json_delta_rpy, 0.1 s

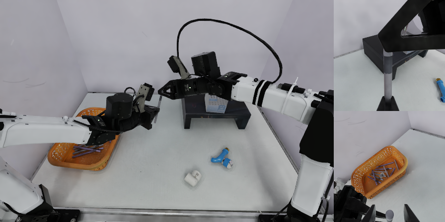R 358 31 303, 32 86 -40, 76 -48 -43, 32. L 326 56 238, 74 -62 -27, -63 -77 7, 7. Camera -169 10 668, 75 1 -66, 2 -100 1

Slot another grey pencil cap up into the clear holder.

{"left": {"position": {"x": -0.9, "y": -0.5, "z": 1.5}, "rotation": {"roll": -0.2, "pitch": -0.3, "yaw": -0.3}, "grip": 0.00}}
